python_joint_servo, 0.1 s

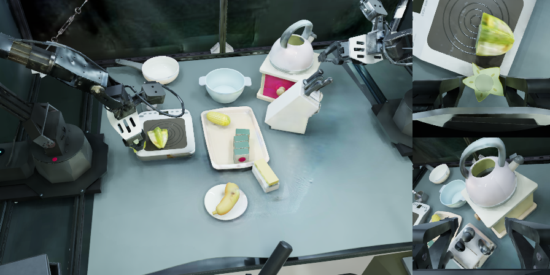R joints 14 -39 57 -61 60 121, 104 -218 198, 65 51 -57, 34 -86 -37, 62. L joints 0 -34 67 9 42 -25, 23 291 57, 9 -25 -96, -95 -31 -1, 43. Camera -663 212 786, 67 -10 -73, -14 -99 0
right.servo_j([0.239, -0.685, 1.003, -1.060, 1.056, 2.109])
right.gripper.move(0.062)
left.servo_j([-0.006, -0.590, 1.173, 0.152, 0.737, -0.437])
left.gripper.move(0.043)

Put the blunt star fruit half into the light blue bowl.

left.servo_j([-0.007, -0.591, 1.166, 0.151, 0.743, -0.436])
left.gripper.move(0.000)
